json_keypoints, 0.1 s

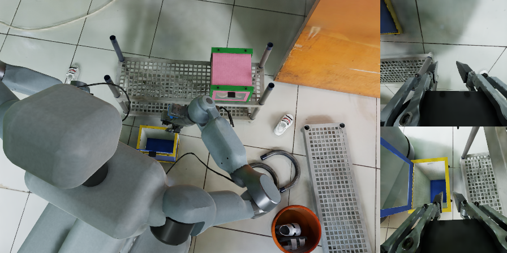R 304 22 216, -18 44 -88, 93 36 -1, 27. L 248 329 161, 17 3 -98, -33 94 -3, 45. Camera 1 -248 1521, 26 13 -96, 46 -89 0
{"right": {"points": [325.4, -31.5, 321.0, 282.2, 13.3, 215.8, 325.6, 30.3, 215.5]}, "left": {"points": [226.8, 325.3, 279.5, 236.9, 359.7, 160.5, 258.5, 298.8, 162.3]}}

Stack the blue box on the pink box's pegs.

{"right": {"points": [320.3, -15.2, 308.2, 276.4, 28.9, 202.8, 321.5, 46.7, 202.5]}, "left": {"points": [226.7, 384.6, 255.2, 242.9, 427.2, 138.2, 267.0, 357.2, 139.5]}}
